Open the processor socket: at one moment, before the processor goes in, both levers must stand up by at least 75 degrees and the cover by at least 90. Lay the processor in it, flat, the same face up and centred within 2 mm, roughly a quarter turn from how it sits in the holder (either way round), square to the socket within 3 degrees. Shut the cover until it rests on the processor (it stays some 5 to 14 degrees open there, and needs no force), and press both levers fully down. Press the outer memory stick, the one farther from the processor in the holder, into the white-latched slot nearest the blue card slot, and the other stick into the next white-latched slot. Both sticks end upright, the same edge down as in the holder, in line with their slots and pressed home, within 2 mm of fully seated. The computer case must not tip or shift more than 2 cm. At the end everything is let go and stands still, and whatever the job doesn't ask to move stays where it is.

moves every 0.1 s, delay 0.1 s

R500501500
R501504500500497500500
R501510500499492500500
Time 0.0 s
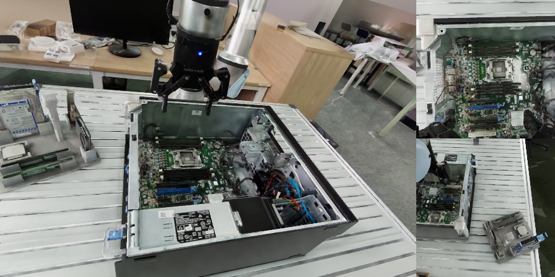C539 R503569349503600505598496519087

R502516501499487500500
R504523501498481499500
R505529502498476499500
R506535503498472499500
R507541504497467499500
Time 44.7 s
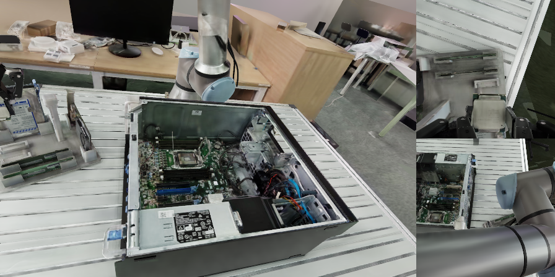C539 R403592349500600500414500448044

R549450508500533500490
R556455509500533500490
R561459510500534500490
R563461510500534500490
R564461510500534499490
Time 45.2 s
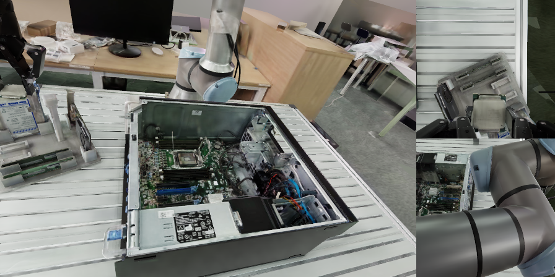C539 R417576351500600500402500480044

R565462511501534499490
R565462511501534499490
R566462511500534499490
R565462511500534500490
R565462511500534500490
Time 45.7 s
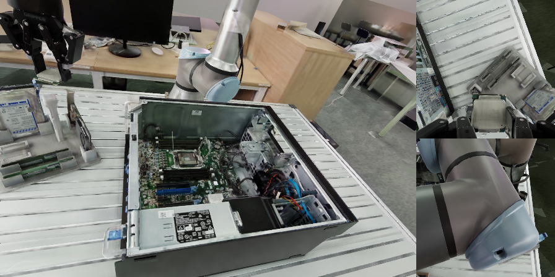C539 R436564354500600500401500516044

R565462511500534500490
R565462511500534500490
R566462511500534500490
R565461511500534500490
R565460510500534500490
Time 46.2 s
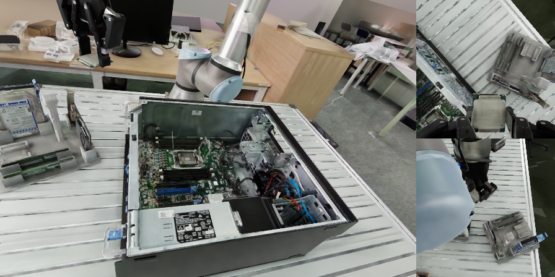C539 R456553357500600500413500549044

R565460510500534500490
R565461510500534500490
R564461510500534500490
R562462510500533500490
R560463510500532500490
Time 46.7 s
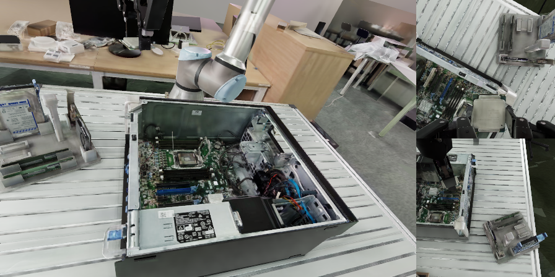C539 R475541360500600500436500577044

R545472508500524500490
R530482506500516500490
R517490504500509499490
R508495502501504499490
R504498501
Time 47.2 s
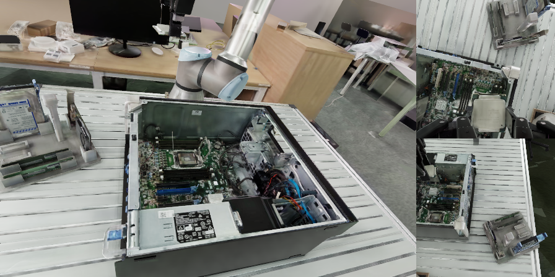C539 R488533363500600500455500589044

R502499500
hold
hold
hold
R499505498
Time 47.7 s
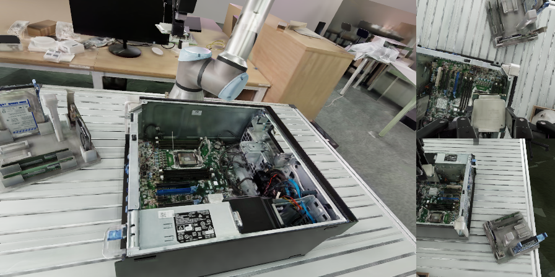C539 R489532363501600501456500590044

R500517493499501501490
R501536486499502501490
R503560480500504501490
R507583476500505500490
R513604476500507500490
R521620480500508500490
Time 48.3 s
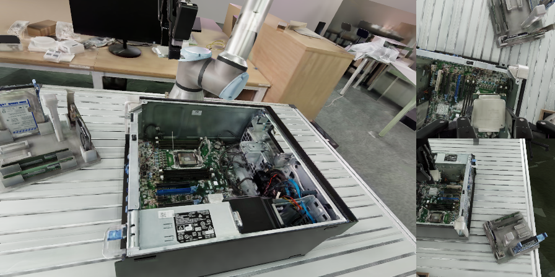C539 R489545358500600500458500591044

R529631488500508500490
R525603494500507500490
R530604504500507500490
R534604514500507500490
R538607523500507500490
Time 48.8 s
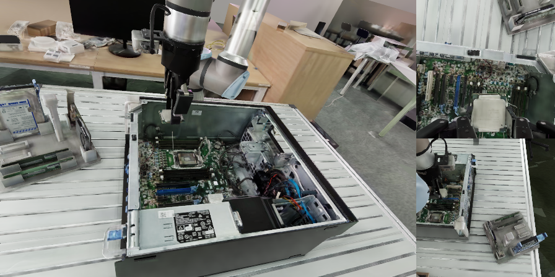C539 R496579354501600500466500594044

R540604531500507500490
R539594535500507500490
R534577535500506500490
R526556529500505500490
R517536520
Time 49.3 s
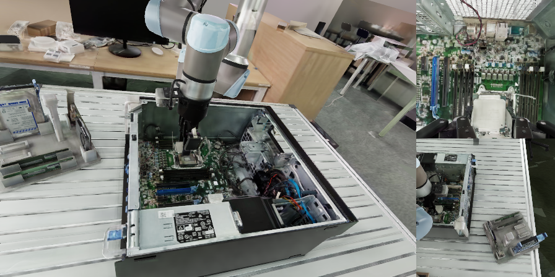C539 R507608362501600501472500596044

R510520513
R505510507
R503505504
R501503502
R501501501
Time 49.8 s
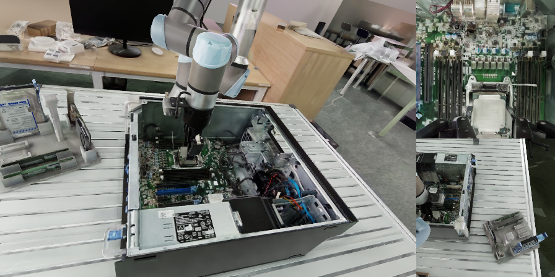C539 R511615366501600501475500597044

R500501501
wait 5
R500502500
R501504500
R502506500
R502506500
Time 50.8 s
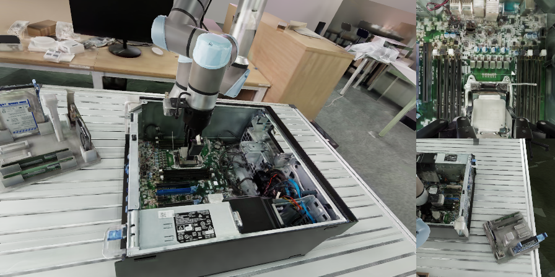C539 R511615367501600500475500597044

R502507501
R502507501
R502507501
R502506501
R502506500
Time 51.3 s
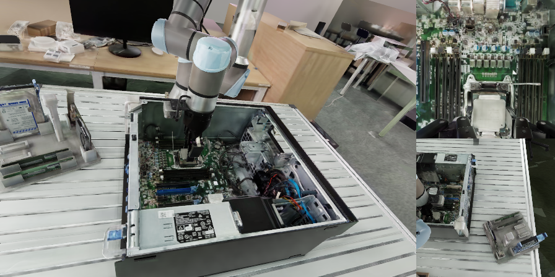C539 R511617367501600500475500597044

R502505500
R501505500
R501505500
R501505501
R501504501
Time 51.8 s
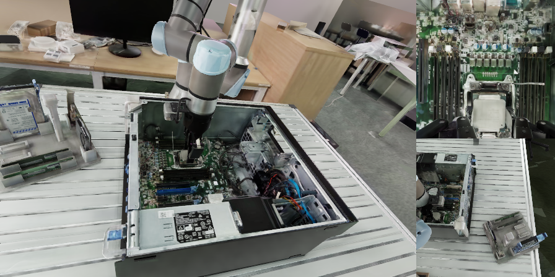C539 R512619367501600500475500597044

R501504501
R501504500
R501504500
R501505500
R501505500
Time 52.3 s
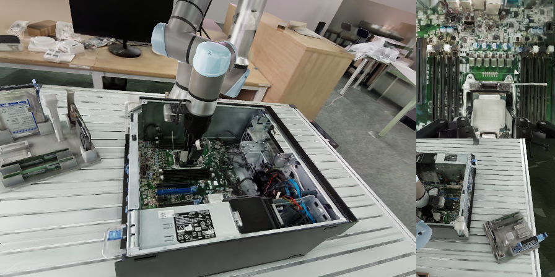C539 R512620367501600500475500597044

R501505500
R500504500
R500503501
R500502501
hold
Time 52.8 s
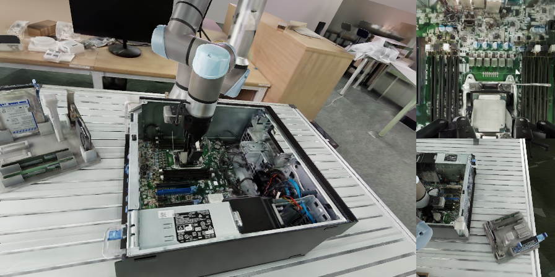C539 R512621367501600500475500597044

hold
hold
R500501500500500500514
hold
hold
hold
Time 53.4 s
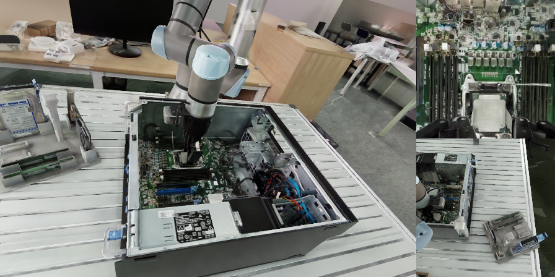C539 R512621367501600500475500597044

hold
R501500500500500500490
R501500500500500500490
R501500500500500500490
hold
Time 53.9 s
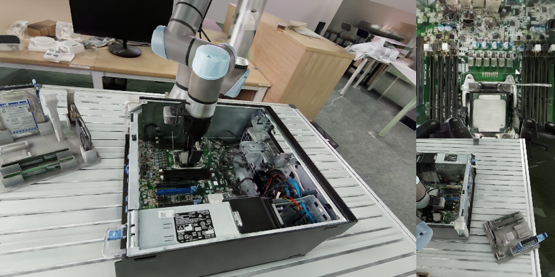C539 R512621367501600500475500597054

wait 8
R499499500
R499498500
R499494500
R499490500
R500481499
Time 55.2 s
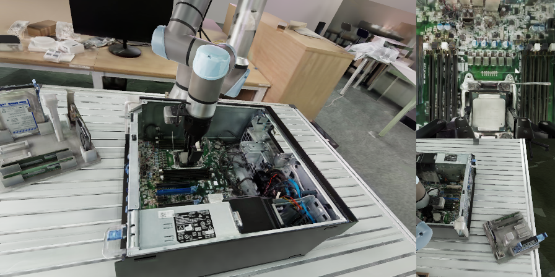C539 R512621367501600501475500597047

R500474499
R500477499
R500483499
R500489499
R500494500
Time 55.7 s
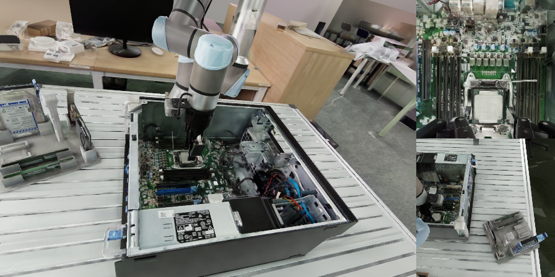C539 R512615367501600501475500597047

R500497500
R500498500
hold
hold
hold
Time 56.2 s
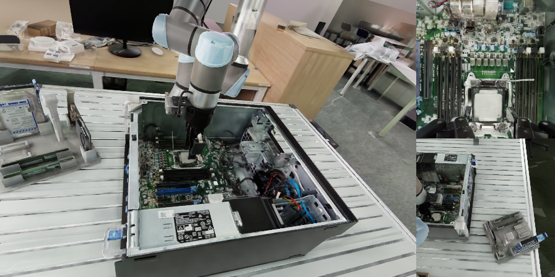C539 R512614367501600500475500597047

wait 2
R501493500500500500494
R501486500500499500494
R503471501500499500481
R505457501500500500481
R515454504500500500472
R525454506500500500474
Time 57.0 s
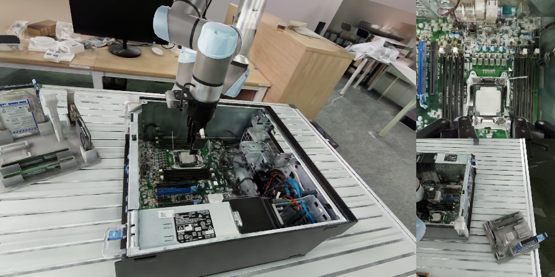C539 R512608367501600500474500597037

R529466508500500500472
R530477508500500500476
R528487508500500500485
R526494507500500500489
R525497507
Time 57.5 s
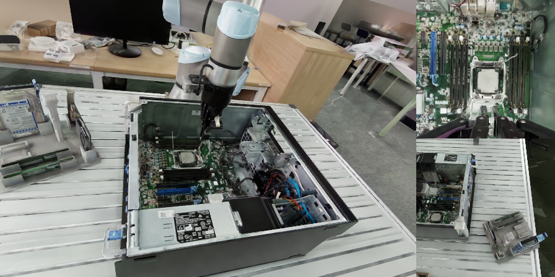C539 R520599369501600500474500597006

R525499506
R521499505
R520503505500500500495
R519507505500500500495
R519510505500500500495
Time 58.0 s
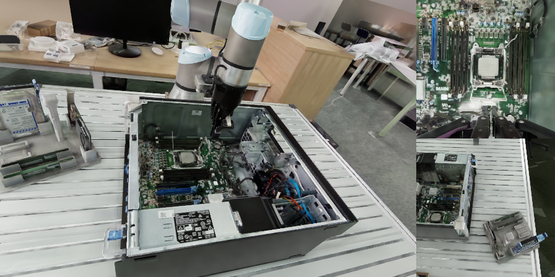C539 R527598371501600500474500597004

R515510505
R510514504
R504517502
R501521501
R499521500
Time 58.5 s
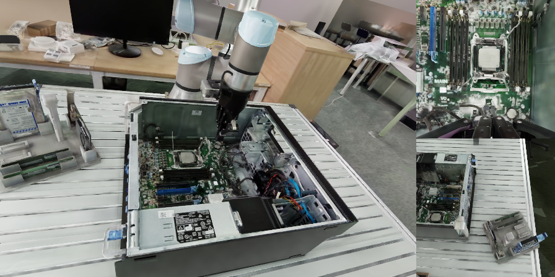C539 R531601372501600500474500597000

R493515499
R488507498
R487502498
R484499497
R481498497
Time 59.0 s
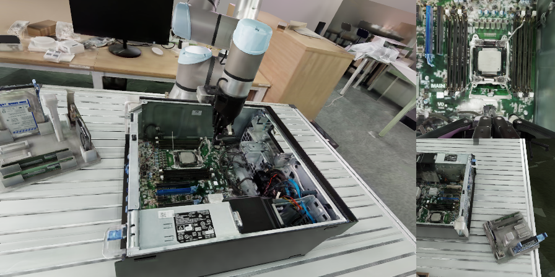C539 R529605371501600500474500597000

R479497496
R483497496
R482499495
R481500495
R479502495
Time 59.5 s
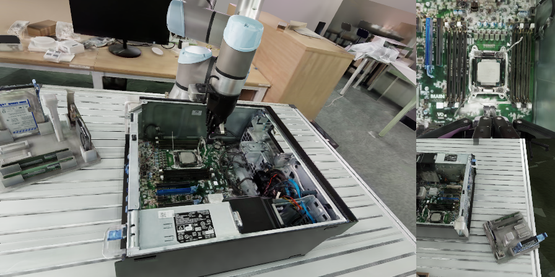C539 R524604370501600500474500597000

R482502496
R481505495
R481507496
R480509496
R483509497
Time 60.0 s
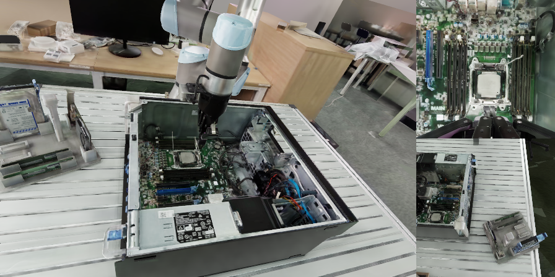C539 R518605368500600500474500597000

R484510497
R485511497
R485512497
R486513497
R490510498
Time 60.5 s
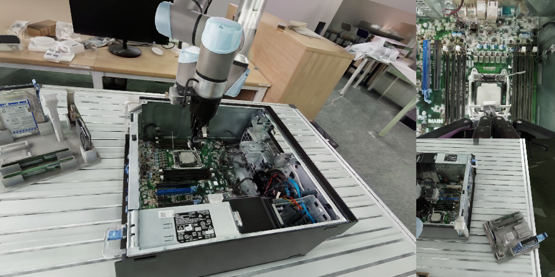C539 R513607367500600500474500597000

R491510499
R492510499
R493511499
R493511499
R494511500
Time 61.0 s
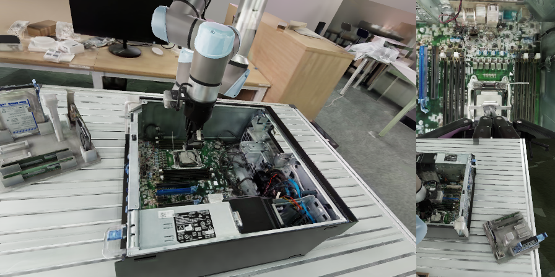C539 R510610366500600500474500597000

R495509500
R496508500
R496508500
R497508500
R497508501
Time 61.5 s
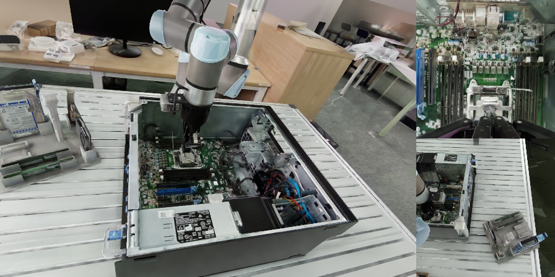C539 R509612366500600500474500597000

R497507501
R498507501
R498506501
R498506500
R499505501
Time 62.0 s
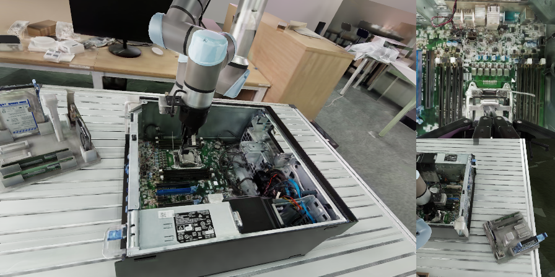C539 R508614365500600500474500597000

R499505501
R499505501
R499505501
R499505501
R499505501
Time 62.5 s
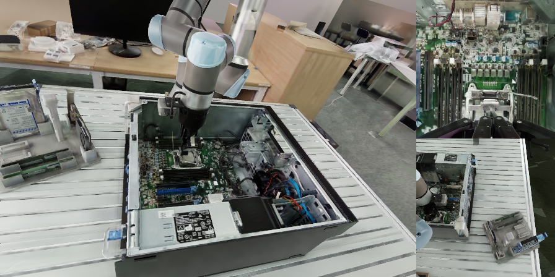C539 R508615365500600500474500597000

R499505501
R499505501
R499505501
R499505501
R499504501
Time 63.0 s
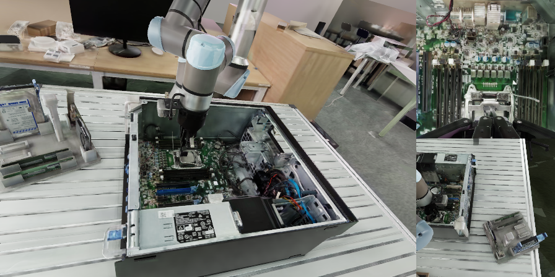C539 R507616365500600500474500597000

R499504501
R499503501
R500502501
hold
hold
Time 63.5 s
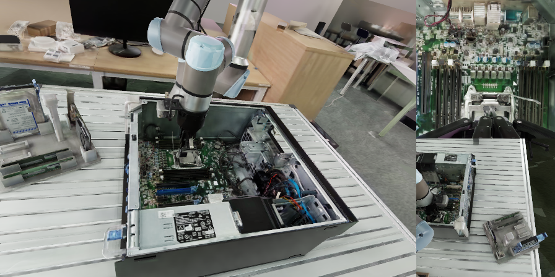C539 R507617365500600500474500597000

R500502501
R500503500
R500502500
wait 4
R496493500503500501500
R493486499506500501500
R477474497513500503500
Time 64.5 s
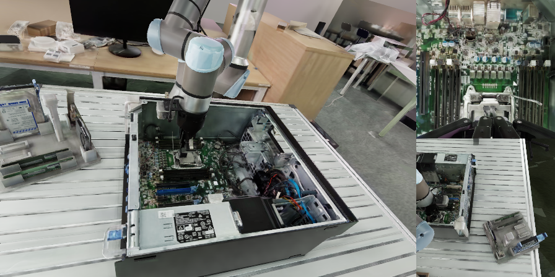C539 R507617366500600501474499597000

R464464494518500505500
R461467496518500505500
R463473499516500504500
R468480502513500504500
R472485504511500503500
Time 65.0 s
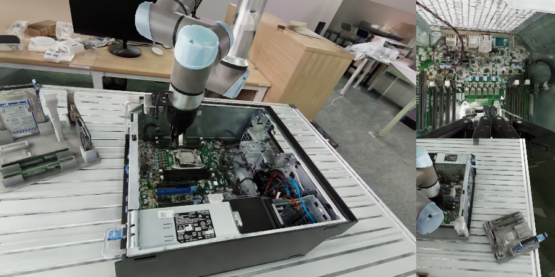C539 R498609365496599516475483595000

R476489504509500502500
R481492509506500502500
R486495514504500501500
R490496518
R492497521
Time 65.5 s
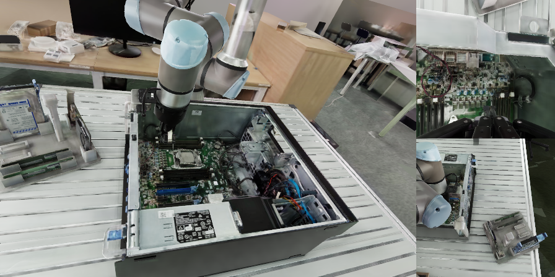C539 R492607367494597525475474593000

R495498518
R502497514
R509495510
R512494507
R516495506
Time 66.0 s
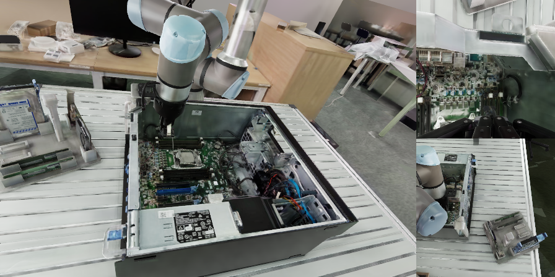C539 R491606372494596526475474593000

R519496505
R521496506
R523498506
R524500506
R524502506
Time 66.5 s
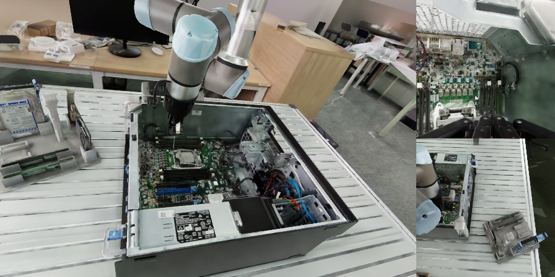C539 R496605374494596526475474593000

R519502504
R519505504
R518507504
R519509505
R516508504
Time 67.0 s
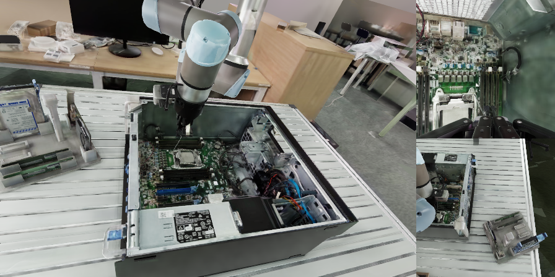C539 R502606375494596526475473593000

R515509504
R514511503
R514512503
R513512502
R511512502
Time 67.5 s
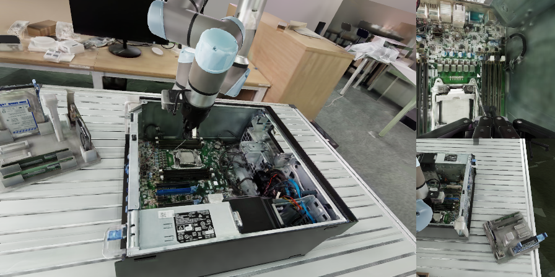C539 R507609377494596526475474593000

R510511502
R508511502
R507511501
R507510501
R505508501
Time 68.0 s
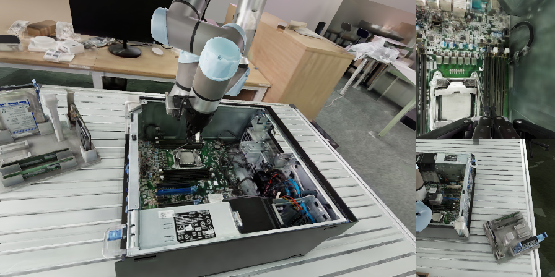C539 R510613377494596526475474593000

R504507501
R504507500
R503507500
R503507500
R503506500
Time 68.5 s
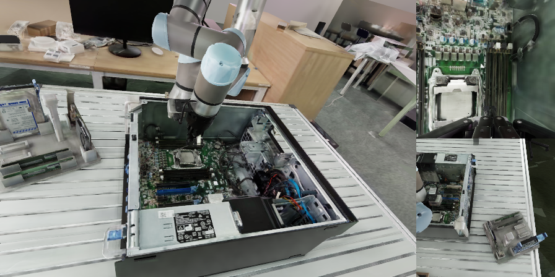C539 R511615378494596526475474593000

R502505500
R502505500
R502504500
R502503500
R502503500
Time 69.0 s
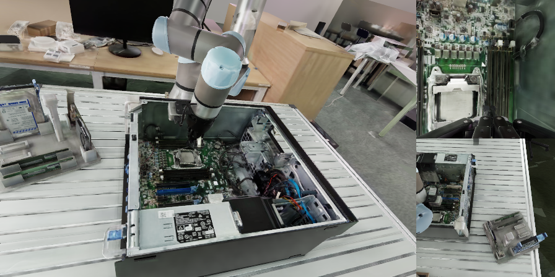C539 R511617378494596526475474593000

R502503500
R502503500
R502503501
R502503501
R502503501
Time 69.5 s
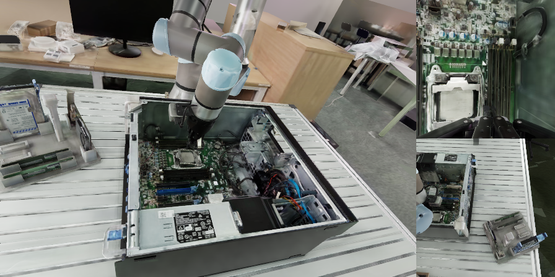C539 R512618378494596526475474593000

R502504500
R502504500
R501503500
R501503500
hold
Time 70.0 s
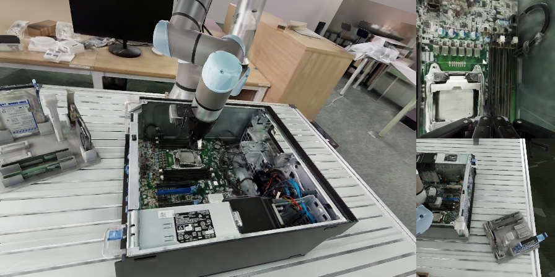C539 R512619378494596526475474593000

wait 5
R500501499
hold
hold
hold
hold
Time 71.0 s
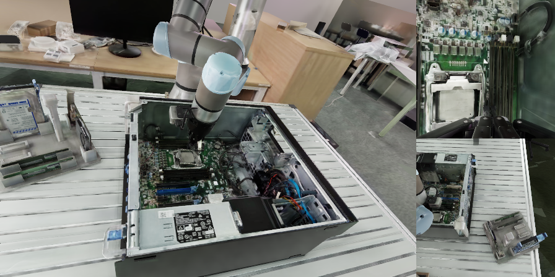C539 R512619378494596526475474593000

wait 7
R500494499498500500500
R501487498497500499500
R503472496493500498500
R505459494490500497500
R518454493487500497500
R530453492484500496500
R533463493486500497500
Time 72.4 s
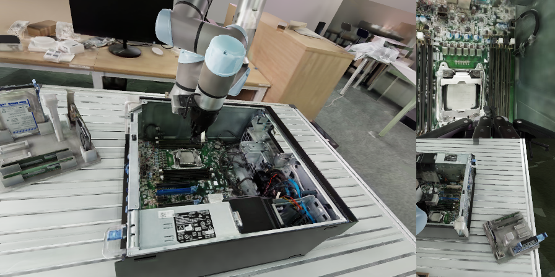C539 R514611376496598518475481595000

R534474494488500497500
R530483495491500498500
R528489496492500498500
R526492496493500498500
R525494496494500498500
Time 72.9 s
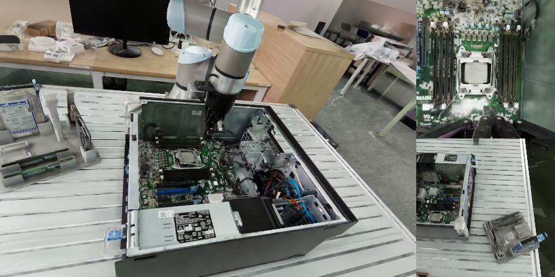C539 R523603374499600506474494596000

R519496498495500499500
R516497493497500499500
R513498489
R513498485
R512498481
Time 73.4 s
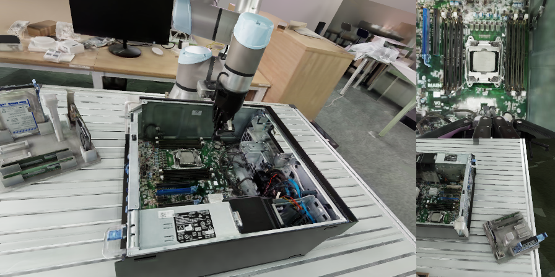C539 R529602373500600501474499597000

R512498479499500500500
R510499483
R508499482
R507499481
R506500479
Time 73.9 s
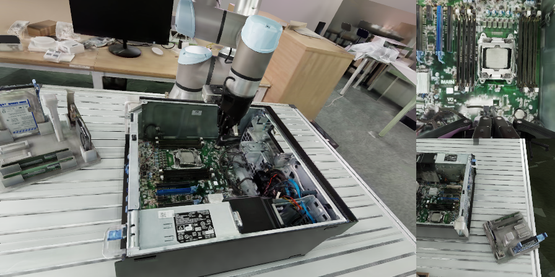C539 R532602367500600501474500597000

R505500480
R498498483
R491497487
R487496491
R483496493
